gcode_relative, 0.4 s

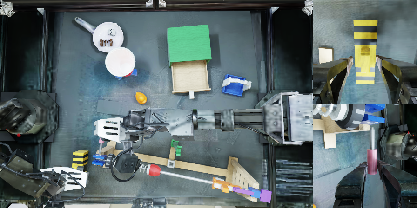R -53 150 175, -23 68 -70, 12 73 67, 15. L -188 272 76, -10 0 -100, 4 100 -1, 36. Camera -9 -22 846, 7 2 -100, 1 -100 -2

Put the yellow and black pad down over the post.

T1 G91 G1 X-7.7 Y1.6 Z0.7 A0.0 B0.0 C0.0 S0.0
T2 G91 G1 X0.0 Y0.0 Z0.0 A0.0 B0.0 C0.0 S35.7
